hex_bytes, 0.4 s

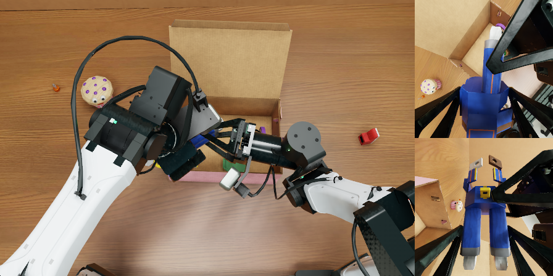R 0 694 264, -97 0 23, -4 -99 -15, 68. L -48 678 243, 23 93 28, 58 9 -81, 74. Camera 902, 0 94 35, 100 0 0

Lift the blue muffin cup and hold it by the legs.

7FF8078037F68007F3BA28008008008008008009ED
